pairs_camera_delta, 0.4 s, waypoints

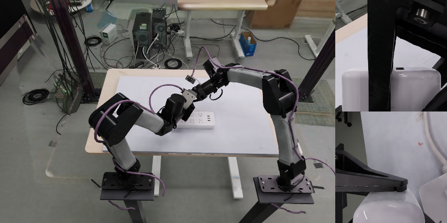R 87 -48 1028, -83 52 20, 21 -5 98, 29. L 84 -44 1024, 41 -43 81, 83 55 -13, 50. Camera 914, 0 -65 -76

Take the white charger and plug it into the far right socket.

R: position x=+1 y=-1 z=+3 rotation rx=+0.9 ry=+1.3 rz=+0.3 grip=-29 | L: position x=+2 y=+0 z=-2 rotation rx=+0.1 ry=+0.4 rz=-0.1 grip=+22
